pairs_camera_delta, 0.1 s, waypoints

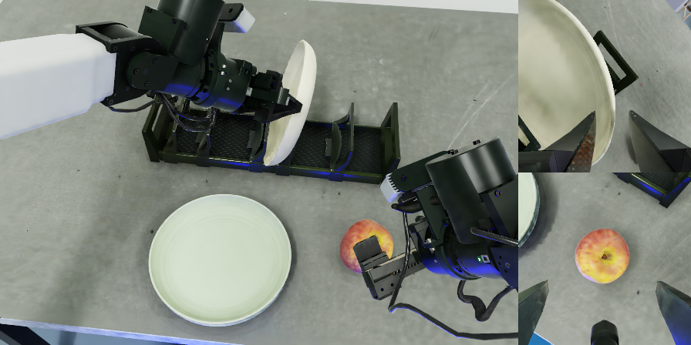R 167 87 552, -20 15 97, 91 -34 24, 88. L 37 -88 607, 77 14 62, 57 27 -77, 26. Camera 623, 0 -58 -81

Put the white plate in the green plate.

R: rotation rx=+0.1 ry=+0.1 rz=-0.5 grip=+1 | L: position x=+13 y=+1 z=+10 rotation rx=+0.6 ry=+0.0 rz=-0.8 grip=-26
